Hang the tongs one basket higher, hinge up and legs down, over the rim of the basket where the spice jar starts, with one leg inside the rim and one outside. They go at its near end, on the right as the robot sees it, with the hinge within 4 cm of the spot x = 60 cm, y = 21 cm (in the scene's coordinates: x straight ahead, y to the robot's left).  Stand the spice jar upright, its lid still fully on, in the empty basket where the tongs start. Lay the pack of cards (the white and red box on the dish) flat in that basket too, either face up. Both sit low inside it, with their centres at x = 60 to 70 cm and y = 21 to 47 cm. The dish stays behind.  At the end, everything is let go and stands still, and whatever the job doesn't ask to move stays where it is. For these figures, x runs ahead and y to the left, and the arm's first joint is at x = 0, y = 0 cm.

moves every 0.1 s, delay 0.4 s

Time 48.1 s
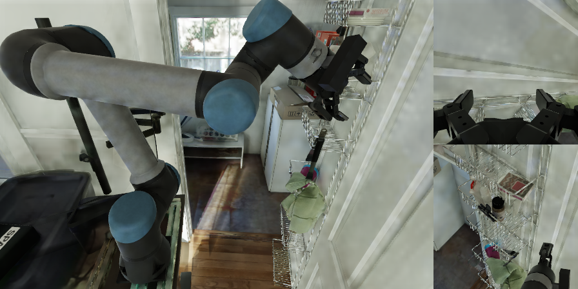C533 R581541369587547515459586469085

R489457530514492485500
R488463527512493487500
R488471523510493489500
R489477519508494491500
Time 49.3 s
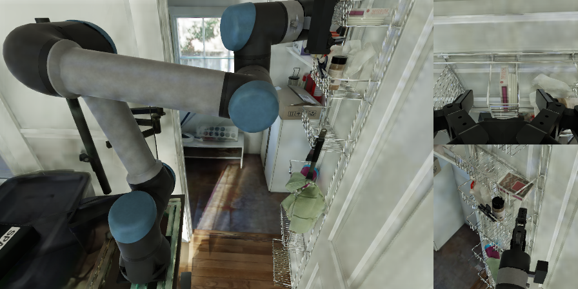C533 R575505392592494539506600502085

R501502500
R501502500
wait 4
R505500502500501501460
R510498504500501500460
R514497506500501500460
R514496506500500500460
R513496506500500500472
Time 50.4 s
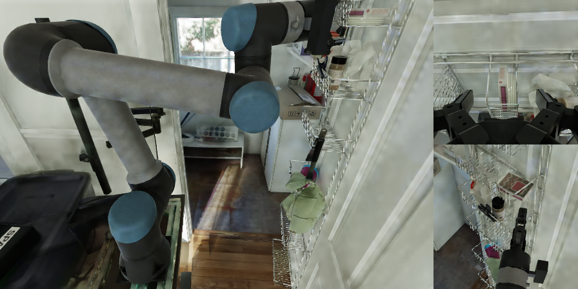C533 R576505392592495539505600502084

R513495505500501500482
R514495505500501499495
R514495506
R514496506
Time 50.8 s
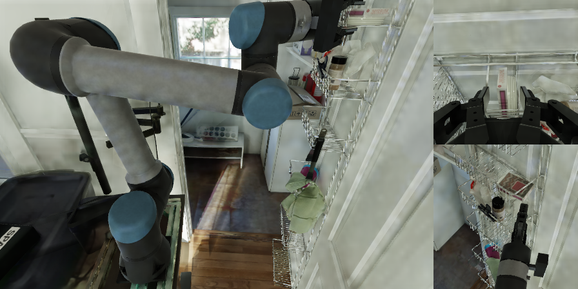C533 R581505394592495538504600502029

R513497506
R512497505
R510497505
R507496503
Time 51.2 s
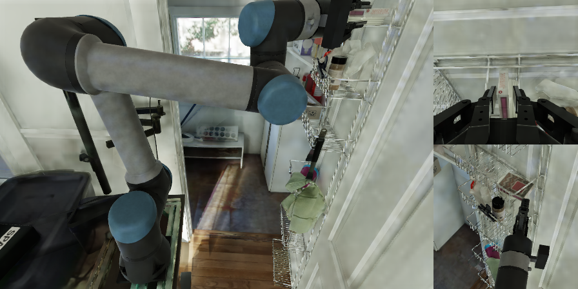C533 R586504396592495538504600502024

R505496503
R503497502
R503497501
R501497500499500500476
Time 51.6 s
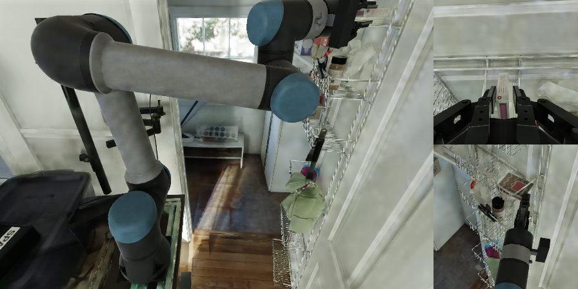C533 R590504398592495538504600502024

R500497500499500500476
R500498500500500500477
R499497500500500499487
R500498500500500499487
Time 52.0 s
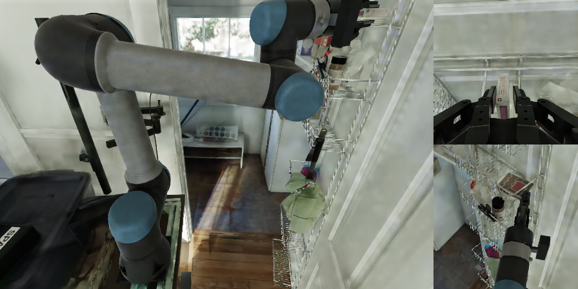C533 R591504398593495538504600502023

R500499500500500499487
hold
hold
hold
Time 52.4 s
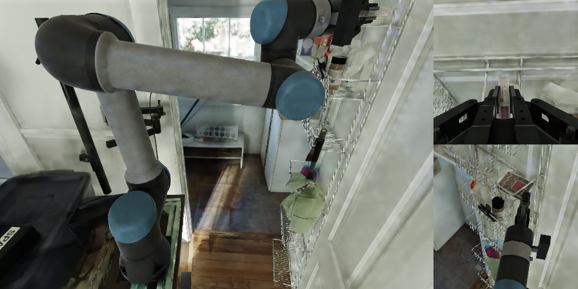C533 R591503398592495538505600502013

hold
R500499499
R500497498
R497498493499504501490
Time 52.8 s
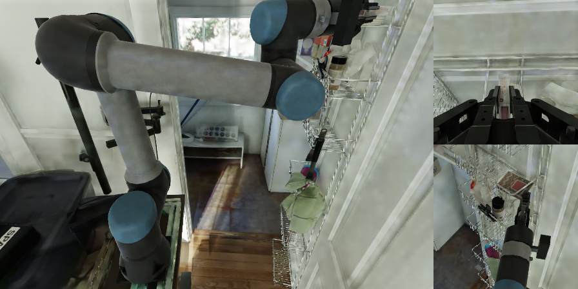C533 R591503398592494538505600502013

R493498489498508501490
R491499485498510501490
R491499484499509501490
R492499483500507501490
R492499484500506500490
R493499484500505500490
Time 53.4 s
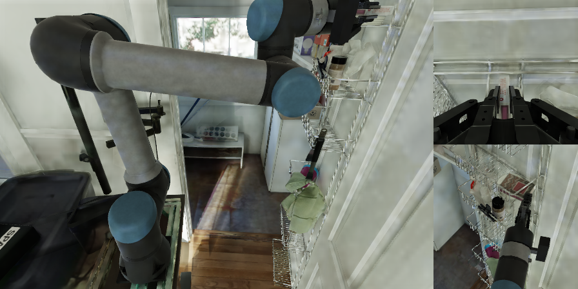C533 R589503395595496531504600500012

R493500484500505500490
R493500484500505500490
R493500484500506500490
R492500484500506500490
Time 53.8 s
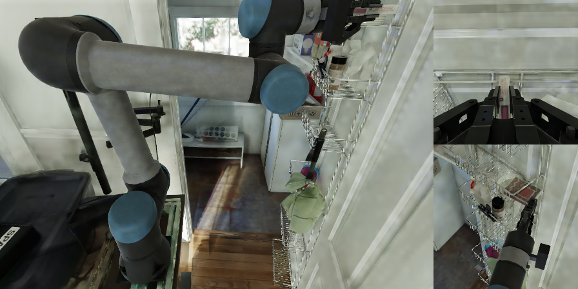C533 R587502390597496523504600500012

R491500485500506500490
R489500489500504500490
R486500492
R484500495
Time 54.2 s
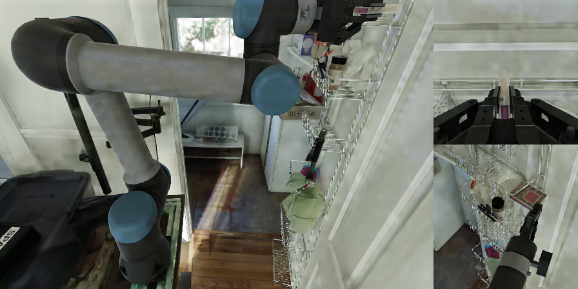C533 R584502384599497517504600499012

R483500496
R483500499
R483501500
R483501501
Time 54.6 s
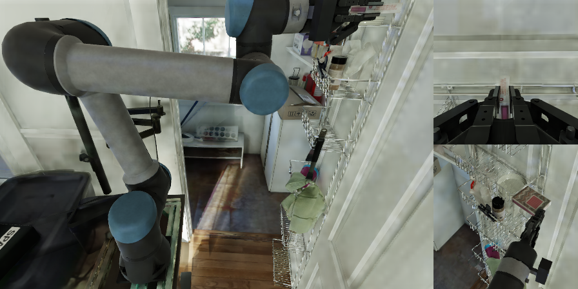C533 R580501381599496514504600499012

R483501501
R483501502
R484502502
R489502502
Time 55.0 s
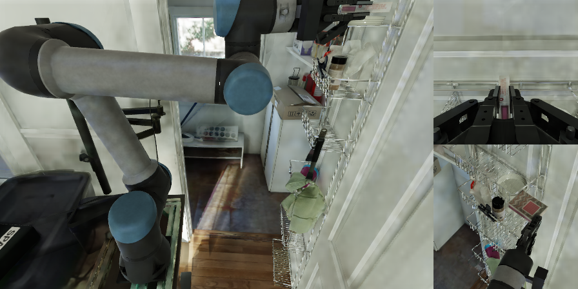C533 R574501381599496513504600499012

R490502501
R490501502
R489501501
R490501502
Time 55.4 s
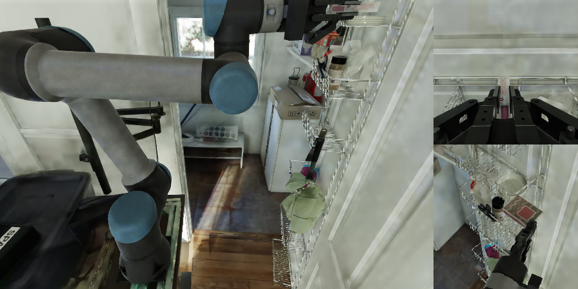C533 R569501382599496513504600499012

R490501501
R490501501
R492500501
R491498501
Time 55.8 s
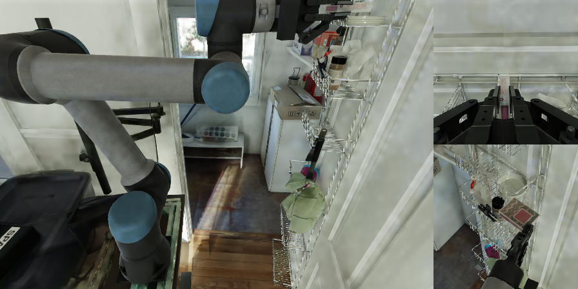C533 R565501382599496513504600499012

R488495502
R486492502
R486492503
R491494501
